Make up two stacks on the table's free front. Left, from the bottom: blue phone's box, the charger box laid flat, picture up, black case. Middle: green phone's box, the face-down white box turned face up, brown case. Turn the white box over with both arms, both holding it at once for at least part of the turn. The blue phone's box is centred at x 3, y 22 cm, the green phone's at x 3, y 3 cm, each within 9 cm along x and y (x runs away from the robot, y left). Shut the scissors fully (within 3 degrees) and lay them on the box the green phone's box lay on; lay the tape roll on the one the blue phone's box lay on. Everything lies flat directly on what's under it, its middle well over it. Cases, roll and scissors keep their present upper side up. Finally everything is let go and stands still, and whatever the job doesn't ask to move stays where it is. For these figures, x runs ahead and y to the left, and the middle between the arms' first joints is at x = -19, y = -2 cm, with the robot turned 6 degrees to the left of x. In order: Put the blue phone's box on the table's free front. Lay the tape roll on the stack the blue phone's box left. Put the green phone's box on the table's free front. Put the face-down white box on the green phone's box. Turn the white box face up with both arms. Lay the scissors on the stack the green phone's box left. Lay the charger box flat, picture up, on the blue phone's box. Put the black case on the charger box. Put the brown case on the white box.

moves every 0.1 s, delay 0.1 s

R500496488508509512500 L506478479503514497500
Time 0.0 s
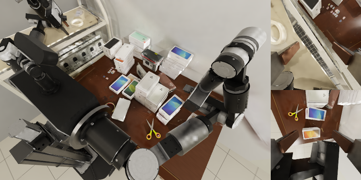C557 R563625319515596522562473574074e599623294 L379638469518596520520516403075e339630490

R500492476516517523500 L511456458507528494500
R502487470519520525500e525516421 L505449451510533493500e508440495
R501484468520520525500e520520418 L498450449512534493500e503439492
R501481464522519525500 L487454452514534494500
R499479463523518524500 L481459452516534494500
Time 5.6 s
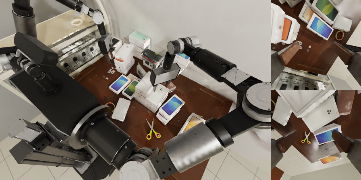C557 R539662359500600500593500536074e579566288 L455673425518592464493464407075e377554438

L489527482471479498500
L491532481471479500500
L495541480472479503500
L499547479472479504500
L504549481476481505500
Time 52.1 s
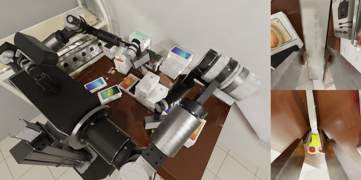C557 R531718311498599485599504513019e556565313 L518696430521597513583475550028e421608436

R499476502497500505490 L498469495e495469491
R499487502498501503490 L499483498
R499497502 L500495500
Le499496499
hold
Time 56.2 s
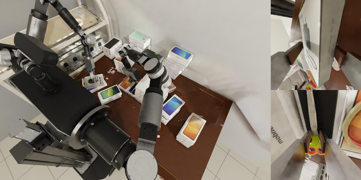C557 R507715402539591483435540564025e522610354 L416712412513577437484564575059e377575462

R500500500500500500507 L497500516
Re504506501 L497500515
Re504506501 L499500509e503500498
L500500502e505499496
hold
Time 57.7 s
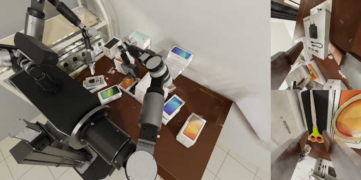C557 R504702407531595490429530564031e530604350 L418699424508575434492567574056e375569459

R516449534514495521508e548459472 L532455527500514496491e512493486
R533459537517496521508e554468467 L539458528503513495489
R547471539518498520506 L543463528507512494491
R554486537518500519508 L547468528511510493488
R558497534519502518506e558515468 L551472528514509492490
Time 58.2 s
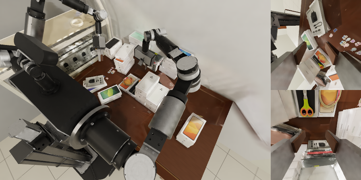C557 R521684428492597522422480560049e558596334 L440677439500580440516559579037e381566451

R561505530521504517507e557519463 L553477526517509492488
R564510527523507516505 L555480526519508491491
R554510520526509517500 L557485525521507491488
R545509513528510517500 L559488524523507492490
R531507505522508512500e535541461 L560492523526507492487
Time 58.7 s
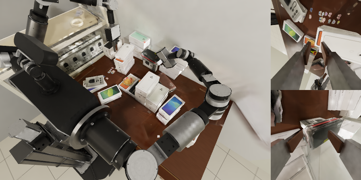C557 R550686443470569566443432545055e587612315 L470667453508596473535522591019e394565437

R519506501515506508500e520529473 L560496523527507491490
R508503500506503504500 L559501522528509492493e527510467
R502503498 L560505521530510492500e520515489
L553511515526513492495
L544516510521516493500
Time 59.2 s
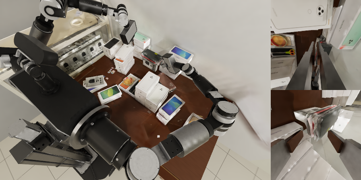C557 R555688443469558576450423539055e595623305 L502668465525594522551468580000e407572425

L534517511512509496500
L527516511503503499500
L523514512
L521513511
L512508506
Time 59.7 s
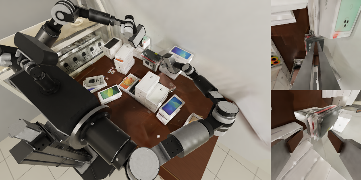C557 R555688443469558576450423539055e595623305 L517675472530590530556458571000e413584431

L503504501
hold
hold
L502510504500499500500
L504520509500498500500
L499524508
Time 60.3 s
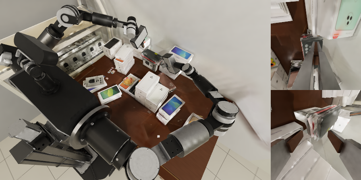C557 R555688443469558576450423539055e595623305 L519680474530590530555458572000e415591434

L494524506
L494519504e496510514
L497514502e497511514
L504509497
L508504493
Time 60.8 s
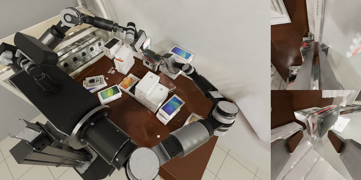C557 R555688443469558576450423539055e595623305 L518689475530590530555458572000e416598438

L511502491
L512501490e508518498
L513501490e507523502
L513501490
L507490494
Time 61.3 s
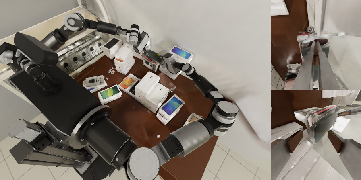C557 R555688443469558576450423539055e595623305 L524689471530590530555458572000e418604437

L500478499
L500473501e497495502
L502473499e500498500
L502486499
L501496500
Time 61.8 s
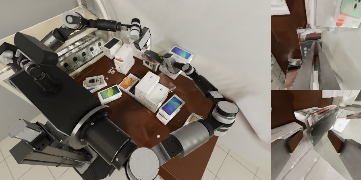C557 R555688443469558576450423539055e595623306 L524678470530590530555458572000e418603438

hold
hold
R496501504501498500500 L495487498
R492503508501497500500 L491473497
R489506509 L477468502
R487507509 L464470505
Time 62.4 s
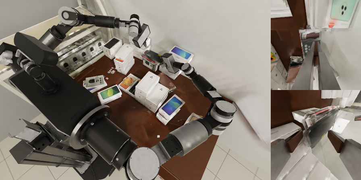C557 R552689445468557575449422537055e594624308 L519670469530591530555458572000e412594440

R492502505499499500488 L452476511
R497496502499499500488 L446483514
R499487502501500500488 L446486515e454452507
R497481502501500500491 L450487513e459454498
R496474503500500500488 L462488511
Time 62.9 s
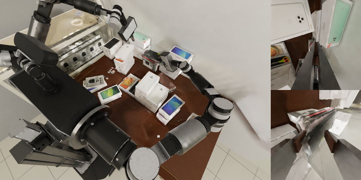C557 R549685447467557575449422537037e592622310 L493661475530591530555458572000e392572448

R494469505500500500490 L474492508
R490468508500500500490 L487496504
R487469509500500500493 L497498501e502490487
R490474508500500500475 Le506490483
R493479506500500500476
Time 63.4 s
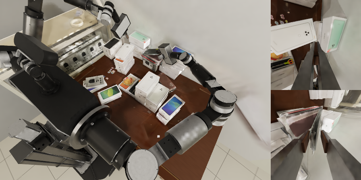C557 R544670451467557575450422538013e589611312 L486659477530591530555458572000e384563446

R498484501500500499487
R503486498500500499488
R508483495500500500489 Le505494488
R511480493 Le505493486
R507488496e501488493
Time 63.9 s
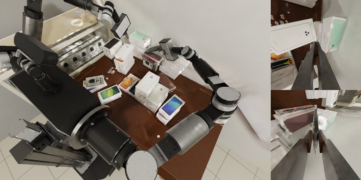C557 R547661449467558575449422538012e588605312 L486659477530591530555458572000e385562443

R502497499e499492498
hold
hold
hold
hold
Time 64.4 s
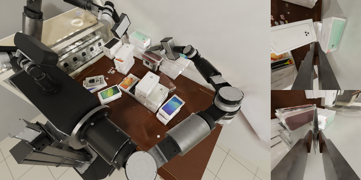C557 R547660449467558575450422538012e588603310 L486659477530591530555458572000e385561442

hold
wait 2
R486491494501498501490
R473481488501496503490
R458477483502492503490
R447476480503489502490
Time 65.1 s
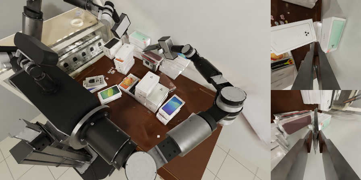C557 R536654444460555573449420533012e588601309 L486659477530590530555458572000e386561442

R441482480504487499490
R438487481505485497490
R436494481505484496490
R435498482504484496490
R435503482503484495490
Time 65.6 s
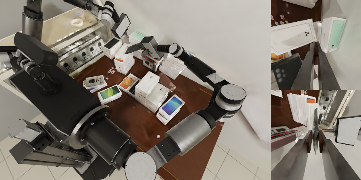C557 R502648434444552564439421511012e585599312 L486659477530590530555458572000e386561442

R435506482503484494490
R435510481502485495490
R436513481501485495490
R437518480500486495490
R438521480499487495490e474509529
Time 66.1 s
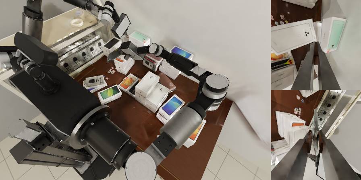C557 R468654424433557548431428490012e574600325 L486659477530590530555458572000e386561442

R440524479497488496490e472513530
R441526479496489497490
R444531477494491498490
R446534477493493499490
R458533482494495500490
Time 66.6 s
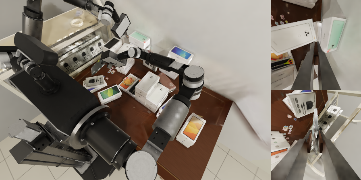C557 R438669412429564530430430483012e560606338 L486659477530590530555458572000e386561442

R470532486495497501490e482524516
R485530493497499500506e492526510
R495528498
R499521500
R500515499
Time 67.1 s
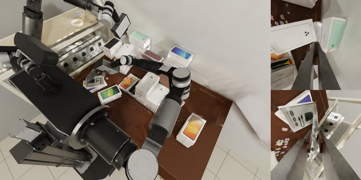C557 R430684408428565526431430484012e554616344 L486659477530590530555458572000e386561442

R504513500500500500509
R509512502
R510517503500500500514e508522498
R509521502e508526498
R508525502
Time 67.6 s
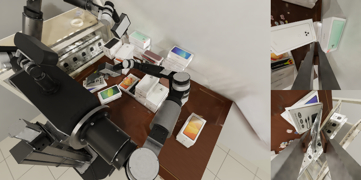C557 R434692409428565526431430484026e556625344 L486659477530590530555458572000e386561442

R508529502
R507531501499500500509
R505530501499500500509
R508518502
R512506502e509516494
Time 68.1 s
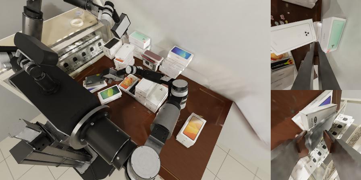C557 R438706410428565525431430484035e558636343 L486659477530590530555458572000e386561442

R514501503e510513493
R514500504
R508500503
R502500501
hold
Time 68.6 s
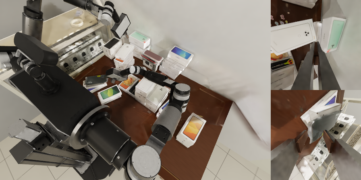C557 R443706411428565525431430484035e562638340 L486659477530590530555458572000e386561442

hold
R506488501
R512476502499501500500
R516473497492511496500
R518473491485521492500
R524472489482525491505
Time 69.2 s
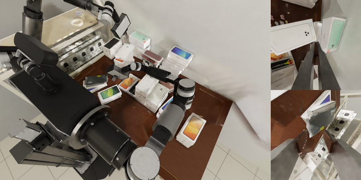C557 R449696410436572528426433505035e561620338 L486659477530590530555458572000e386561442

R528471489481528491505
R535472491481531494500e475411480
R540474493482532498500e482429475
R547477495483533502500
R549478497484533504500
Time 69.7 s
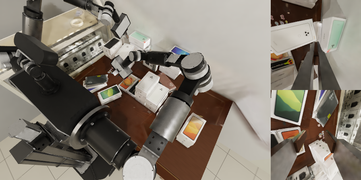C557 R468682405458586529445450568039e555581330 L486659477530590530555458572000e386561442

R552481498485533507506
R554483500486534509506
R556487501485534511500
R556489502486533512500
R555492502486532513500
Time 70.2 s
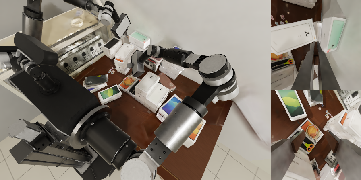C557 R497674404460587529507471596045e564573316 L486659477530590530555458572000e386561442

R554494502486532515500
R552496502486532516506
R550498502485531516506
R548501502485531517500
R546503502485531517500
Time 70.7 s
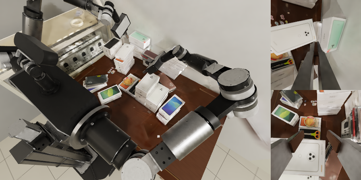C557 R524672405452582531564508577051e576576306 L486659477530590530555458572000e386561442

R543506501484530518500
R541507500484529518500
R538509499483529519500
R535511499483528519500
R531513498483527519500
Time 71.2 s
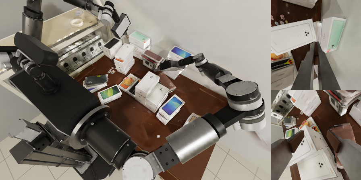C557 R545676405443574536582552524051e584585301 L486659477530590530555458572000e386561442

R527514497482527520500
R523517496482527521500
R520518495482526521500
R517518494483524521500
R514519495484523521500
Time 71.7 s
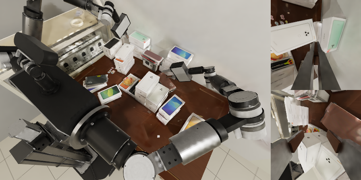C557 R557684403435563543553578466051e590593299 L486659477530590530555458572000e386561442

R510515495487517516500e505510498
R507511496491512510500e501504500
R504505499495506505500
hold
hold
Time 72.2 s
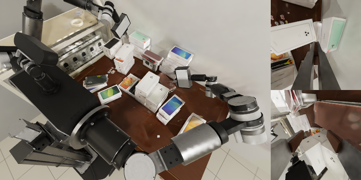C557 R560688402433558547531579447051e592598299 L486659477530590530555458572000e386561442

hold
hold
R492503511500502500500
R485505522
R477508536
R473510547
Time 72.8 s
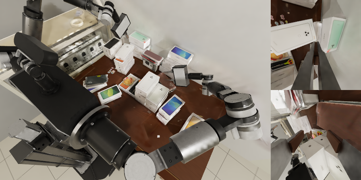C557 R554690411434558548530579446051e589600305 L486659477530590530555458572000e386561442

R474510544
R477509538
R485512525
R492514512
R498513502
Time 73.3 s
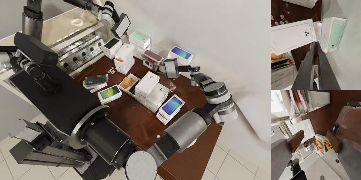C557 R545696428434558548530579446051e582608319 L486659477530590530555458572000e386561442

R502510496
R506505489
R508501484
R510500484
R510500485
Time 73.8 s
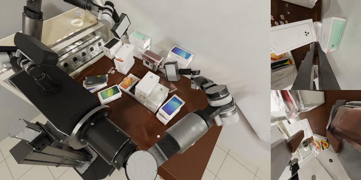C557 R548699422434558548529579446051e584608316 L486659477530590530555458572000e386561442

R506490490e501485492
R503480496e497479495
R511484484
R520493469
R529498457
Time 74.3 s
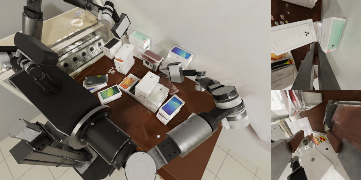C557 R553694413434558548530579446051e588602308 L486659477530590530555458572000e386561442

R534499450
R536499448
R536499448
R532501454
R528503460e507493473
